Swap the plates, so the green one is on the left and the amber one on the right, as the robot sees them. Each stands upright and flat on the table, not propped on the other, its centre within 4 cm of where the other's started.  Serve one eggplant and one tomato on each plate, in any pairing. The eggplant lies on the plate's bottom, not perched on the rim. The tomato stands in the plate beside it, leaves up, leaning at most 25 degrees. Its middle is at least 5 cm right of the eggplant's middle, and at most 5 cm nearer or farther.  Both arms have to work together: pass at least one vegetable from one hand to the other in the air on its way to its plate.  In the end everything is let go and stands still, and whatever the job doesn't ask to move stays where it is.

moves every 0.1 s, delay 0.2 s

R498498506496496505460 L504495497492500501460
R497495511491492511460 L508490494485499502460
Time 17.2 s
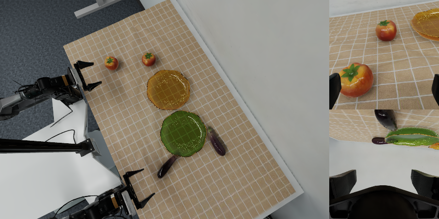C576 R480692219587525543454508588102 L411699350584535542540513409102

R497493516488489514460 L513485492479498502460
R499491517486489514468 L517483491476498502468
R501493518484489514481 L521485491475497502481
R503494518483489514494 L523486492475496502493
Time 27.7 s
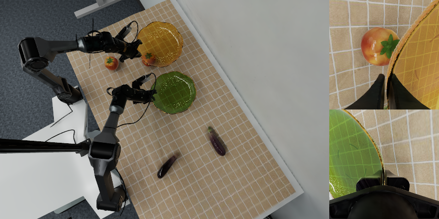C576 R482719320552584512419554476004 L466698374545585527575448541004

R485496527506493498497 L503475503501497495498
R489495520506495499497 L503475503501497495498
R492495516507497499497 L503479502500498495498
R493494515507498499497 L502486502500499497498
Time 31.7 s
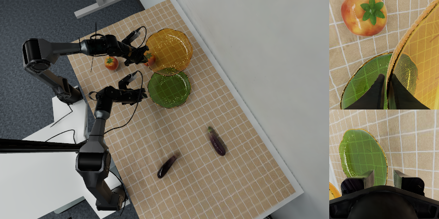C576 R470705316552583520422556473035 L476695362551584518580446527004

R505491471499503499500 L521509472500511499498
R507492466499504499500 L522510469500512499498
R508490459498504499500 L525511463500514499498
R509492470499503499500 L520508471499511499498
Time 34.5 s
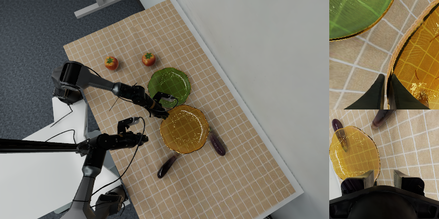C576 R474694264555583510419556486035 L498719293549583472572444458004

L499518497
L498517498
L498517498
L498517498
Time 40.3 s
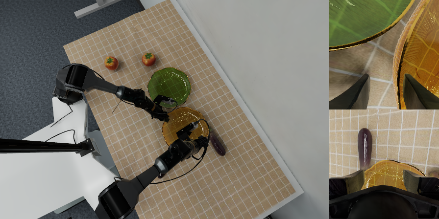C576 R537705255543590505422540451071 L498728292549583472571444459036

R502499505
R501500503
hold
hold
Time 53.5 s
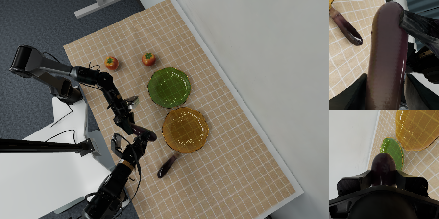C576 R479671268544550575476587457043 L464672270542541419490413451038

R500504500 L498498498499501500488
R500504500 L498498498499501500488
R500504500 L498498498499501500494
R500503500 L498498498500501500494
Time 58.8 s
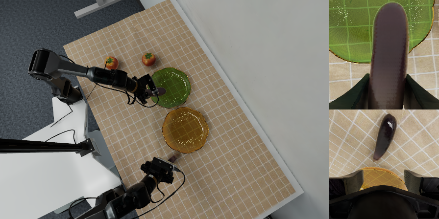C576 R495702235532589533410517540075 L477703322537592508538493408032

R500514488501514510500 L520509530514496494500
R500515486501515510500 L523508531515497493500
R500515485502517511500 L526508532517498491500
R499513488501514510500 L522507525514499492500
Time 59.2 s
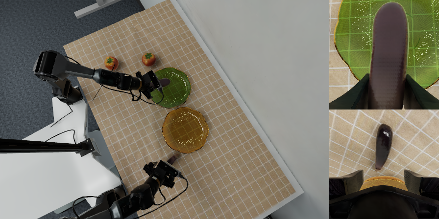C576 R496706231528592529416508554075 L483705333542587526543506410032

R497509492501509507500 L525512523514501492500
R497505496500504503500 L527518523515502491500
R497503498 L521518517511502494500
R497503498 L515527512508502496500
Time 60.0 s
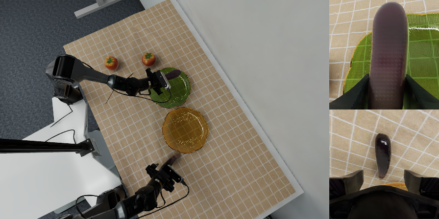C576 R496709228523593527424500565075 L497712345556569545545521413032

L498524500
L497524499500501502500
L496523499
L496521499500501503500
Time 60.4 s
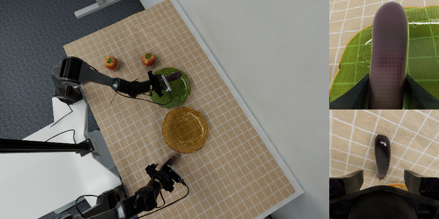C576 R496710228523594527424500565075 L499719345559567546544521413032

L495520500
L495520500
L495520500
L495518499
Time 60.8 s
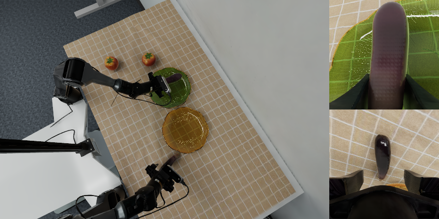C576 R496710228523594527424500565075 L499722345559567545543521412032

L495515499
L495512500
L495511500500501503522
L495511499500501503522
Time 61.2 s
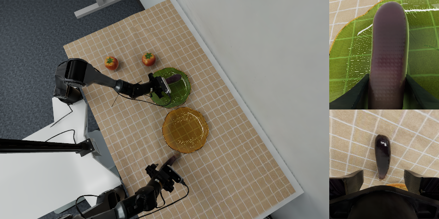C576 R496710228523594527424500565075 L498725345559567545543521412032

L495511500500501503513
L496509500
L497506500
L499503501
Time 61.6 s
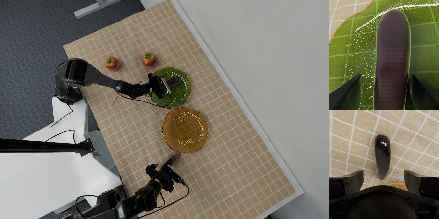C576 R496710228523594527424500565075 L498726345558568544543521412053

hold
hold
hold
hold
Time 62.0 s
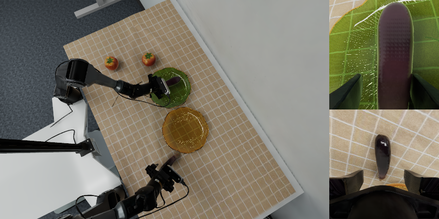C576 R496709228523594527424500565075 L497727345558569544542521412053

hold
R503513503 L495488495
R505525505 L489477491
R506534507 L480469497500498501500
R505535509 L474464504501496502500
R505532510 L472466509501495503500
R504527509 L469473518501494505540
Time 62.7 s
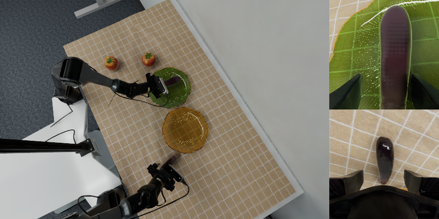C576 R498717228524594526425501567075 L494722344557569544541522412053

R503525508 L467479524501493506540
R502524507 L465483531500492507535
R501519506 L472487525500494505516
R500511505500499501494 L472489524499494506506
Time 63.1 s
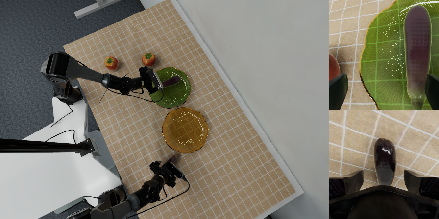C576 R500725230524593526425501567075 L485714349551572547544526414091

R499506504500499501494 L469491524499494506500
R498504503500499501488 L465490528499494507500
R498504503500498501488 L471492522499495506500
R497504502500498502488 L470492521498495506500
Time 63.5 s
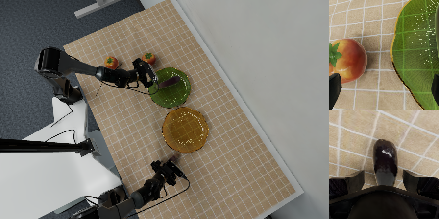C576 R500728230525593526426501567068 L476712358543575549546529416102

R497504502500499502488 L467493521497495506500
R497503502500499501488 L461492523496494507500
R498501502500500501488 L469494518497495505500
R499501501500500501488 L467494515496496505500
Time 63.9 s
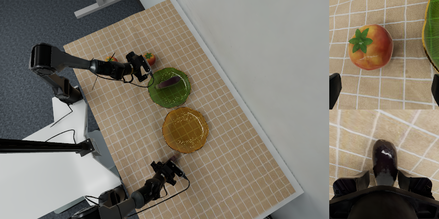C576 R500728231524593527425500566049 L467710366536579550548530418102

R499501500500500501488 L464494513495496505500
R500500500500500500488 L458494515494496506500
R500500500500500500488 L467495511495497505500
R500500500500500500488 L465496507495498505500
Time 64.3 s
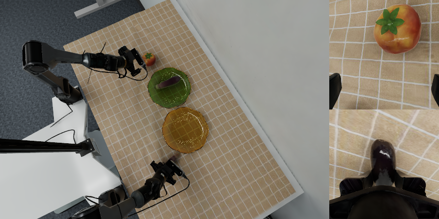C576 R500729231523593527425500566038 L456709372528583548549531419102

R500500500500500500494 L462495505493498504500
R500500500500500500494 L456495506492498504500
R500500500500500500494 L465496503493498503500
R500500500500500500504 L465497498492499502500
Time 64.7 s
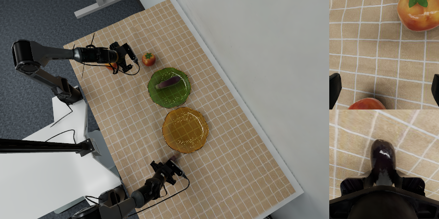C576 R500729231523593527425500566036 L444708376522587544550529418102

L464496496491500500500
L463496494491500500500
L468497493492501500500
L474497491493501498500
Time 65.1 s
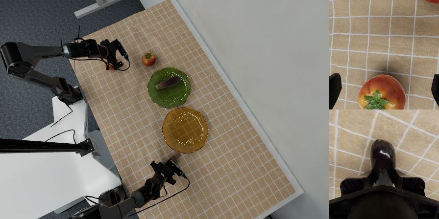C576 R500729231523593527425500566037 L431707378519591537550524417102

L480496490494501496500
L484496490495501496500
L488496490495501496500
L490497491496501497500
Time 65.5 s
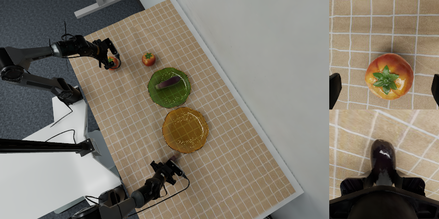C576 R500729231523593527425500566037 L422706376520593531549518414102

L492497492496501497500
L492497493497501497500
L493497493497501497500
L493497493497501497500
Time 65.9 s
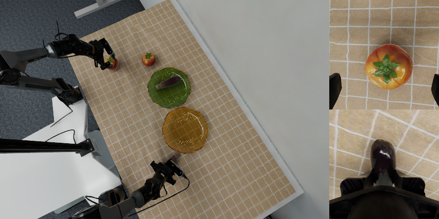C576 R500729231523593527425500566037 L419706375523593527548514413102

L496498493497501498500
L498498494
L500498495
L501498496
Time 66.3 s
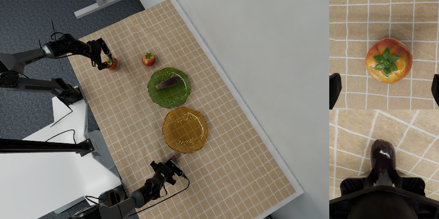C576 R500729231523593527425500566037 L417705374524594525547511412102

L501498496
L501498497
L501498497
L500499498
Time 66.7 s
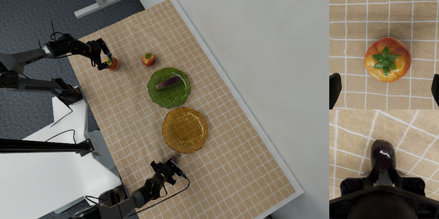C576 R500729231523593527425500566037 L417705373525594524547510412102

hold
hold
hold
hold
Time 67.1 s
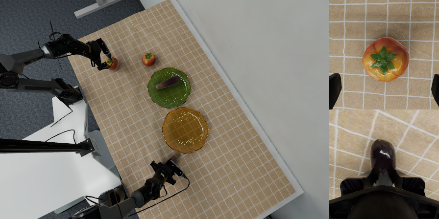C576 R500729231523593527425500566037 L417705373525594524547509412102

R501486494 L503514503
R502473488501500500500 L506528506
R508461491501501501500 L509538510
R516456497499503502500 L511539511
R518459501498505502500 L511534511
R520470512498507502500 L509529510
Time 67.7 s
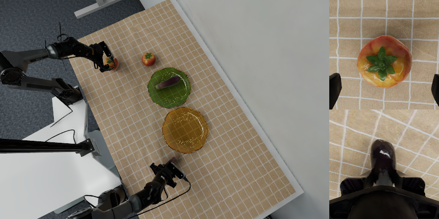C576 R500722230521594528425497566037 L417713373524594523548509412102

R520480524498507501500 L508525509
R522486533498507501500 L508524508
R517492526498506501500 L507519506
R515494528498506501500 L505512504502500499494
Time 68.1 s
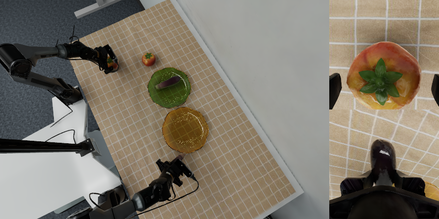C576 R507713234520595525430496571037 L419722376525594523547509412102

R515495533498506500500 L503506503502500499494
R516495539499507500500 L503503502501500499489
R514495530499506499500 L503503501500500500489
R511496531499506498500 L502503501500500500489
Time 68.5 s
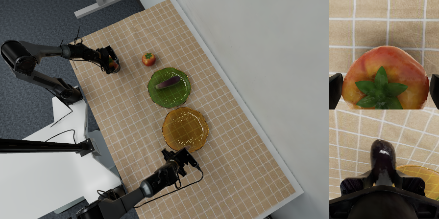C576 R512712245519596521435497576037 L420725377526594524548509413095

R510497535499507498500 L502503501500500500489
R510497542500508497500 L502501502501501500489
R509496533500506498500 L502501501501501500489
R507497533501506497500 L502500501500500500489
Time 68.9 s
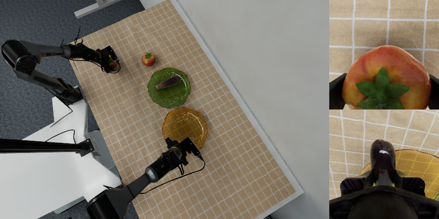C576 R515712256521596518441498581037 L420726377525594524548509413080

R505498536501506496500 L501500500500500500489
R505499541501508496500 L501500500500500500489
R503498533501506496500 L501500500500500500494
R502505531501506496500 L500500500500500500494
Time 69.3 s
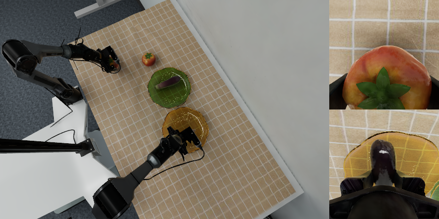C576 R517713268524596517447499585037 L421726377526594524548509413076

R502510531502505496500 L500500500500500500494
R502513531502506496500 L500499500500500500504
R502510529503504496500
R503509521503502496500
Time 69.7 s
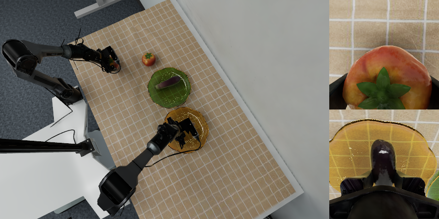C576 R516717278527595514453500588037 L421726377526594524548509413076

R504509513503501496500
R504508508502500497500
R504508505502500497500
R502507504
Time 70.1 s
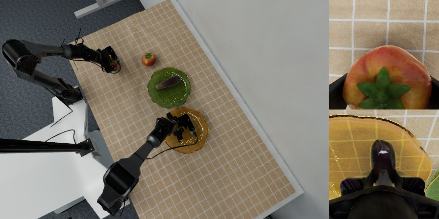C576 R516723284529594515457499590037 L421726377526594524548509413076

R501507503
R501506503
R502506503
R502505504
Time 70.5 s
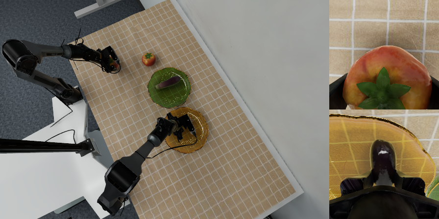C576 R516726284530594515457499590037 L421726377526594524548509413076

R501502503
R501500503
R500500502500498499520
R500500502500498499520
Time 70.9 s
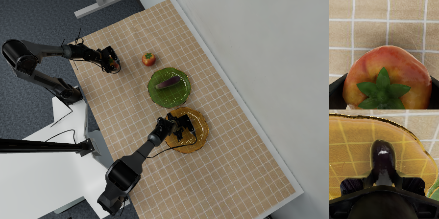C576 R517728284531594516457499591037 L421726377526594524548509413076

R500500502500499499512
R501498502
R501498502
R501498501
